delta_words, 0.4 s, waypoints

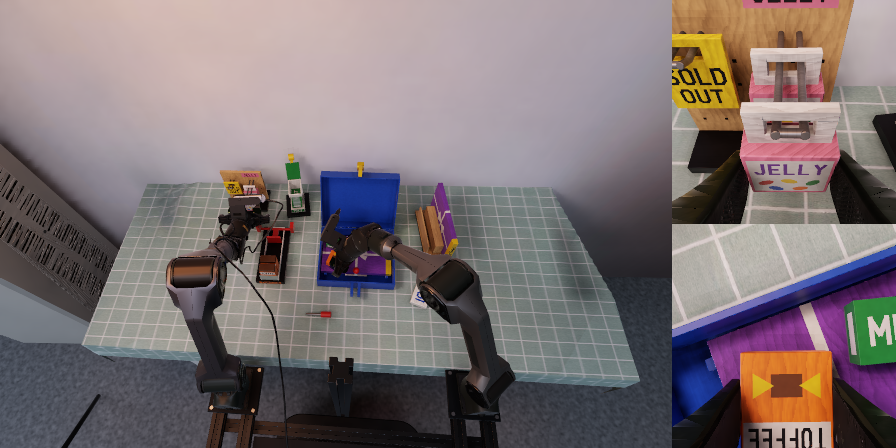R -19 1013 472, -35 92 15, 40 0 92, 44. L -282 963 625, 2 50 87, 100 -1 -2, 42. Camera 1053, -2 86 50, 100 2 0

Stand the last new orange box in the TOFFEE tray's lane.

R up 30 near 1 tipaway 0 close 5 L right 0 tipaway 0 close 5
